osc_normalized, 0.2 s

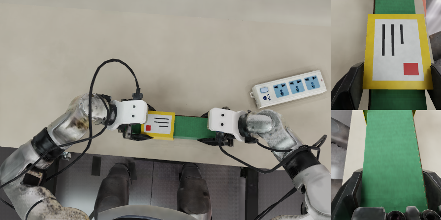R 253 -87 54, -6 74 -67, 100 6 -2, 51. L 246 39 63, 2 -76 -65, -100 -5 3, 60. Camera 132 -12 852, 19 3 -98, 14 -99 0

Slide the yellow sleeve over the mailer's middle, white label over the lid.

[-0.002, 0.029, -0.003, 0.000, 0.000, 0.000, 0.06, 0.004, -0.039, 0.000, 0.000, 0.000, 0.000, -0.35]
